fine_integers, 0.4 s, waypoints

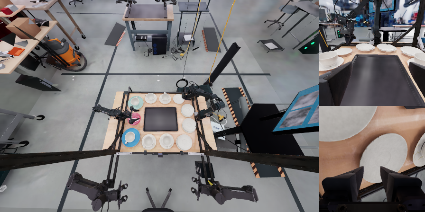R 243 -307 62, 14 42 -90, 5 90 43, 31. L -11 217 186, 6 -100 -5, -100 -6 -1, 80. Camera -301 4 1055, 41 0 -91, 0 -100 0
24300,-30724,6169,1244,29439,6593,3109,-1114,21658,18642,12904,-12251,12399,7980

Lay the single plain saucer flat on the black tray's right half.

25315,-32137,4707,3278,30141,6790,2999,-1106,21656,18643,12912,-12251,12400,7980
